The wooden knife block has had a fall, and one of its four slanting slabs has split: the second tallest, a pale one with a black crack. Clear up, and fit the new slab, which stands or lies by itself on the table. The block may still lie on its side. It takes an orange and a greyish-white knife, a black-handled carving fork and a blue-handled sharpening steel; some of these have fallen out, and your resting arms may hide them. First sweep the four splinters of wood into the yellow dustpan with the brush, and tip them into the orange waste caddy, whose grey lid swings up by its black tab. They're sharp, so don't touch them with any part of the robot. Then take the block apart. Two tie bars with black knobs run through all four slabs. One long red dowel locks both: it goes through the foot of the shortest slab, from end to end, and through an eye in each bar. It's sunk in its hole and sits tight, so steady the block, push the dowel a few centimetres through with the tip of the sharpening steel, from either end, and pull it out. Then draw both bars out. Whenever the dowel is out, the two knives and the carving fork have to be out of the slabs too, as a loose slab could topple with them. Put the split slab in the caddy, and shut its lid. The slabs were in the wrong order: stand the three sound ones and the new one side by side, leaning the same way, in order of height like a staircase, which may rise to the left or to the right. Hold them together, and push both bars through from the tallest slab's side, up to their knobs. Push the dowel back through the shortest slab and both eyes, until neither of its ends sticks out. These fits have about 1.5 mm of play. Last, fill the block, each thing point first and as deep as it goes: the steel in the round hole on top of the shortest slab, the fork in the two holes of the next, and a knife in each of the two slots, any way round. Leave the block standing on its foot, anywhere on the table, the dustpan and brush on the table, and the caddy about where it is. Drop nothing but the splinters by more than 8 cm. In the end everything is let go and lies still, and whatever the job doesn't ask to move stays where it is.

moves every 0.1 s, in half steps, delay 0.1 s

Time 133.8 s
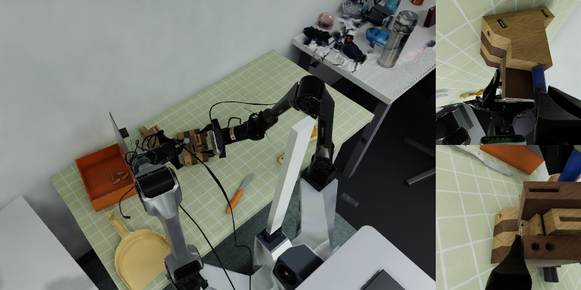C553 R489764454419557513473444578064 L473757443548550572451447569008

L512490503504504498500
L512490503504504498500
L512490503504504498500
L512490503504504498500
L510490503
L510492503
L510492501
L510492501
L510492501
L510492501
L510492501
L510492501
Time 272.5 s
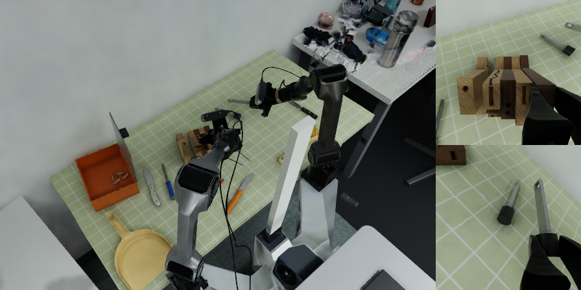C553 R541769510435569532511466594028 L497754455478568570596500529022

L500506498
L500506498
L500504498
L500506498
L500506498
L500504498
L500504498
L500506498
L500506498
L500506498
L500504498496500500516
L500504498496500500516
L502504498498500500511
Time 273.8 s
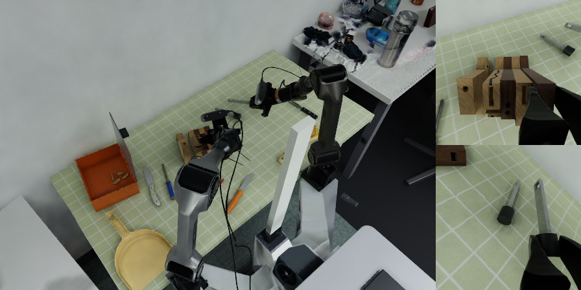C553 R541769510435569532511466594028 L497753456479568570596500529036

L500508496
L500508496
L500508496
L500508496
L500508496
L500508496
L500508496
L500508496
L500508496
L500508496
L500506496
L500504498
hold
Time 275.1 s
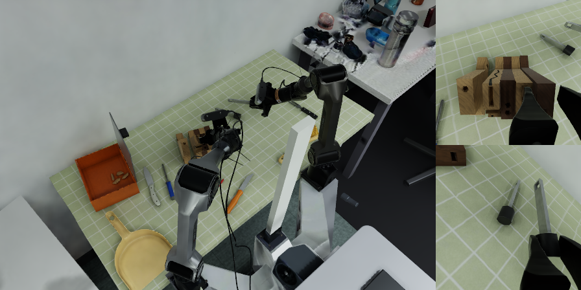C553 R541769510435569532511466594028 L497754455478568570596500529036

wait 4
L506484481498498500540
L510466463498498500540
L505438459497494490537
L500412464497490478517
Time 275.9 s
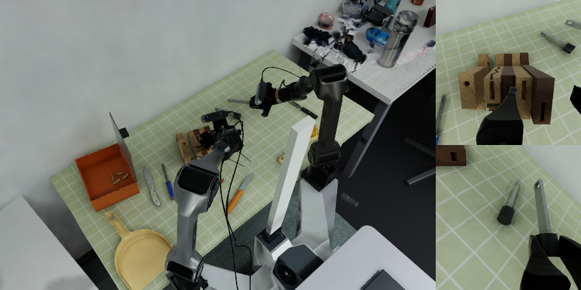C553 R541769510435569532511466594028 L498751452478569569595500531081

L489400477496484468506
L482396486497480462500
L475402491495480460500
L477408491495480458500
